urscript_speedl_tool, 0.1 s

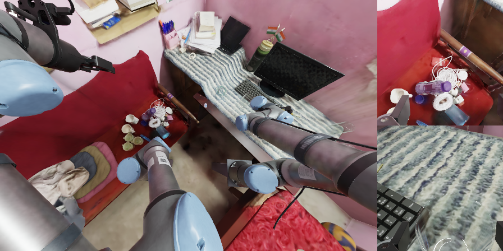R 587 673 206, 78 58 -24, -29 -1 -96, 88. L -335 312 322, 0 86 50, 100 3 -5, 87. Camera 754, -2 95 30, 100 2 0

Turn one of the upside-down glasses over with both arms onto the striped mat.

speedl(in_tool([0.019, 0.000, -0.128, 0.00, 0.00, 0.00]), a=5) # right
rq_move(0) # right
speedl(in_tool([0.000, 0.000, 0.000, 0.00, 0.00, 0.00]), a=5) # left
rq_move(0) # left
